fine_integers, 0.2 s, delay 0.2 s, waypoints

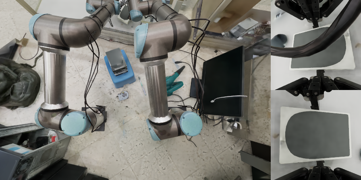R 845 10 31, 29 1 -96, 85 -47 25, 0. L 897 126 35, 20 -47 -86, -80 42 -42, 1. Camera 78 -10 838, 16 0 -99, 0 -100 0
84467,1049,3096,25441,15380,3785,3,89692,12609,3523,14408,-26062,8209,74

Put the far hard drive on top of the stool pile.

80220,2061,7429,25413,15401,3993,37,84737,12684,7461,14138,-26119,8262,0
